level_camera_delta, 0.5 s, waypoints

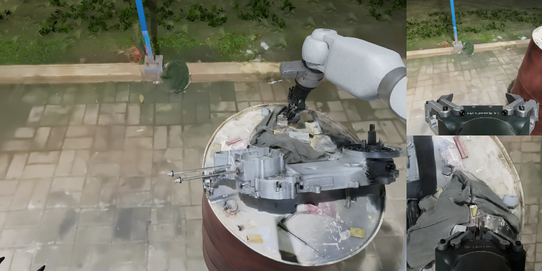R 295 756 620, -5 100 4, -3 -4 100, 7. L -413 695 143, 16 59 79, 98 -2 -19, 102. Camera 834, 0 81 58, 100 0 0

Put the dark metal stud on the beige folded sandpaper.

R558503537503492498493
